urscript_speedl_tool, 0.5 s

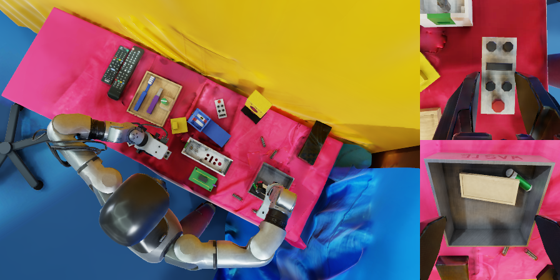R 209 1047 -28, 3 100 7, -88 0 48, 79. L -178 1068 111, 40 89 -23, -52 1 -86, 31. Camera 1131, 0 99 14, 100 0 0

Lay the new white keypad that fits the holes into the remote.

speedl(in_tool([0.000, 0.000, 0.000, 0.00, 0.00, 0.00]), a=5) # right
rq_move(7) # right
speedl(in_tool([-0.002, 0.000, 0.003, 0.00, 0.00, 0.00]), a=5) # left
rq_move(253) # left
